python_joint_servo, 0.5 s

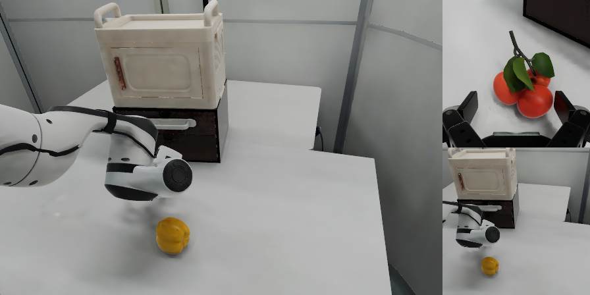R joints -33 29 22 -107 60 133 -119, 692 -11 41, 39 69 -61, 86 -51 -2, 89. Camera 144 -566 662, 74 38 -56, 43 -90 -5
arm.servo_j([-0.577, 0.507, 0.381, -1.867, 1.053, 2.314, -2.069])
arm.gripper.move(0.089)

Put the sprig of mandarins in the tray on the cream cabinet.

arm.servo_j([-0.529, 0.596, 0.393, -1.800, 1.063, 2.383, -2.078])
